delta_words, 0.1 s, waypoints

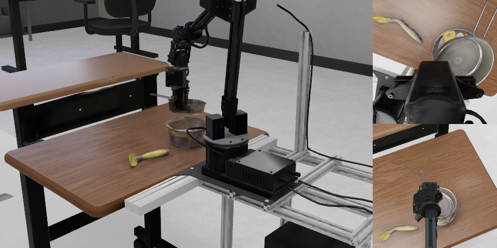R -14 401 1202, -1 100 -4, 36 4 93, 6. Camera 524, 0 35 94, 100 0 0

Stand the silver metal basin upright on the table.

R right 1 up 2 away 1 tipaway 1 close 6
